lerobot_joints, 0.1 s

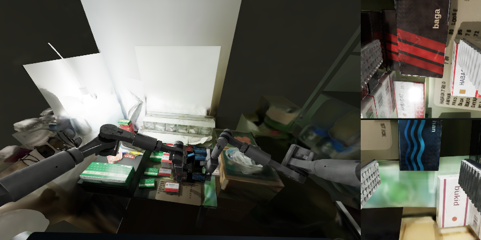R joints -55 81 56 -89 40 90 -29, 466 -153 83, 8 12 -99, 99 -13 7, 70. L joints 8 100 4 -66 -75 64 2, 464 8 78, 14 -2 -99, -99 10 -14, 68. Torso joints 180. Base. Camera 55 -2 804, 81 2 -58, 2 -100 0
{"right_j1.pos": -55.1, "right_j2.pos": 81.1, "right_j3.pos": 56.3, "right_j4.pos": -89.5, "right_j5.pos": 39.9, "right_j6.pos": 89.9, "right_j7.pos": -29.1, "right_grip.pos": 87, "left_j1.pos": 8.0, "left_j2.pos": 100.1, "left_j3.pos": 4.2, "left_j4.pos": -65.7, "left_j5.pos": -75.1, "left_j6.pos": 64.4, "left_j7.pos": 1.9, "left_grip.pos": 85, "t1.pos": 180.0, "forward.pos": 0.0, "left.pos": 0.0, "turn_left.pos": 0.0}

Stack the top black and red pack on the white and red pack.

{"right_j1.pos": -55.1, "right_j2.pos": 81.1, "right_j3.pos": 56.3, "right_j4.pos": -89.5, "right_j5.pos": 39.9, "right_j6.pos": 89.9, "right_j7.pos": -29.1, "right_grip.pos": 86, "left_j1.pos": 8.1, "left_j2.pos": 100.2, "left_j3.pos": 4.4, "left_j4.pos": -65.3, "left_j5.pos": -75.0, "left_j6.pos": 64.1, "left_j7.pos": 1.8, "left_grip.pos": 86, "t1.pos": 180.0, "forward.pos": 0.0, "left.pos": 0.0, "turn_left.pos": 0.0}
